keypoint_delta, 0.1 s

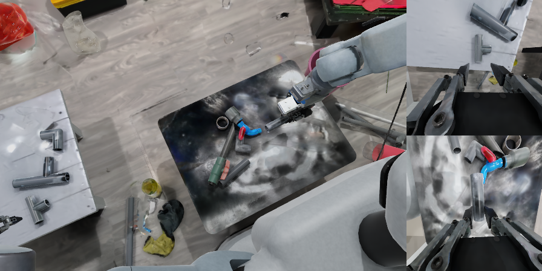R 276 853 337, -15 98 -8, -48 0 88, 25. L -549 819 -1, 7 97 24, 84 -19 51, 49. Camera 1215, 0 95 31, 100 0 0

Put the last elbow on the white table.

R501500501496499509506499491 L500500500504499502496501498
